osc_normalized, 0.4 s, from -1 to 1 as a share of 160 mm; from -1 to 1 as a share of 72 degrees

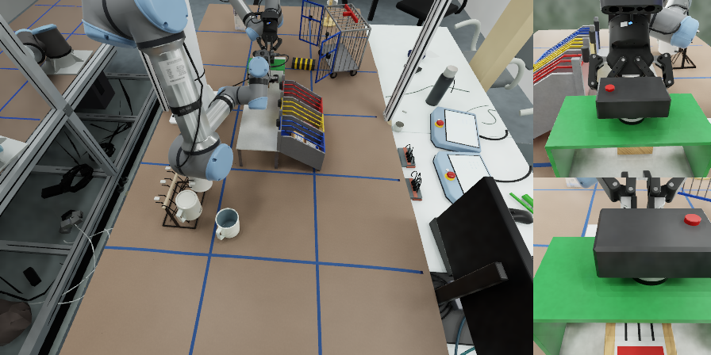R 344 18 175, 1 71 -71, 100 -1 0, 81. L 353 168 221, -3 -84 -54, -100 4 -1, 16. Camera 436 -1135 1007, -4 57 -82, 100 7 0

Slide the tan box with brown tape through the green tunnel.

[0.000, -0.006, 0.007, 0.000, 0.000, 0.000, 0.42, 0.132, -0.066, 0.391, 0.080, -0.004, -0.041, 0.64]
